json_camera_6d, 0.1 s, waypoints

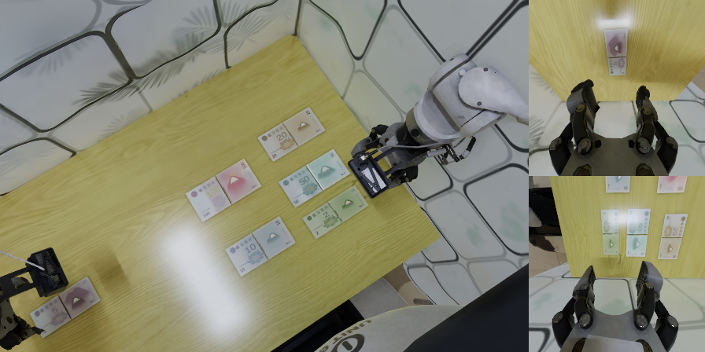R 199 -11 786, -36 43 83, -53 -82 20, 75. L -412 234 728, 0 24 97, 53 82 -21, 67. Camera 912, 0 -23 -97
{"right": {"position": [0.199, -0.011, 0.786], "rotation": [-0.768, 0.372, -0.521, -0.531, -0.824, 0.195], "gripper": 0.075}, "left": {"position": [-0.412, 0.234, 0.728], "rotation": [0.847, -0.516, 0.127, 0.532, 0.822, -0.205], "gripper": 0.067}}

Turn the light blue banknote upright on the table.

{"done": true}
